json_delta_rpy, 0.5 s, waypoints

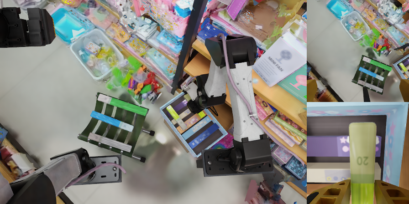R 267 -182 -287, 18 11 -98, 54 -84 0, 24. L 275 277 326, 52 1 -85, 0 -100 -1, 93. Camera -2 27 704, 28 -2 -96, -6 -100 0

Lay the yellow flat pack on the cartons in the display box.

{"right": {"position": {"x": 0.1, "y": 2.0, "z": -10.0}, "rotation": {"roll": -0.2, "pitch": -0.4, "yaw": 1.2}, "grip": 0.21}, "left": {"position": {"x": 0.1, "y": 0.0, "z": -1.0}, "rotation": {"roll": 0.0, "pitch": -0.1, "yaw": 0.0}, "grip": 1.00}}
